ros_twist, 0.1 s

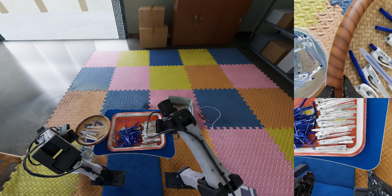R 218 -104 260, 25 16 -96, 4 -99 -16, 61. L 226 495 75, 43 -12 -89, 53 -77 36, 9. Camera -51 -34 862, 63 4 -77, 3 -100 -2

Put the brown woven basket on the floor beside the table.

right_twist: {linear: {x: 0.000, y: 0.000, z: 0.000}, angular: {x: -0.02, y: 0.01, z: -0.01}}
right_gripper: {position: 0.061}
left_twist: {linear: {x: 0.060, y: 0.259, z: -0.021}, angular: {x: 0.00, y: 0.00, z: 0.25}}
left_gripper: {position: 0.000}
